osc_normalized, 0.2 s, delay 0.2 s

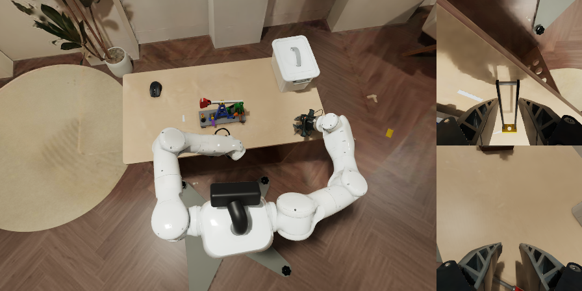R 503 -395 82, 43 42 -80, 88 -39 27, 30. L 409 68 38, 34 40 -85, -76 65 0, 23. Camera -32 48 1280, 33 -1 -94, -5 -100 0

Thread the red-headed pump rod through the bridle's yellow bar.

[-0.004, -0.047, -0.018, -0.156, 0.029, 0.150, 0.29, 0.000, 0.000, 0.000, 0.000, 0.000, 0.000, 1.00]
